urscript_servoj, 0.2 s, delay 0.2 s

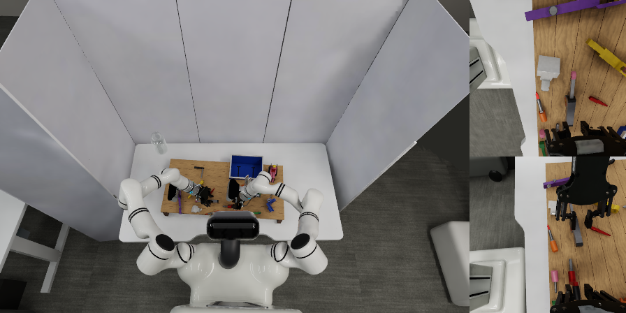R joints 51 100 -127 -81 -115 -71 152, 314 -16 152, 2 34 -94, 100 -7 0, 26. L joints -56 -75 157 68 55 44 -280, 341 108 155, -1 -50 -86, 100 -2 0, 25. Camera -162 13 1510, 48 -2 -87, -1 -100 2
servoj([0.8889, 1.7479, -2.2178, -1.4129, -2.0117, -1.2463, 2.6561]) # right
rq_move(147) # right
servoj([-0.9807, -1.3122, 2.7369, 1.1874, 0.9585, 0.7713, -4.8932]) # left
rq_move(149) # left

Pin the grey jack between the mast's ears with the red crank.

servoj([0.8878, 1.7665, -2.2296, -1.3814, -2.0198, -1.2250, 2.6406]) # right
rq_move(148) # right
servoj([-0.9778, -1.3136, 2.7323, 1.1861, 0.9636, 0.7742, -4.8958]) # left
rq_move(150) # left
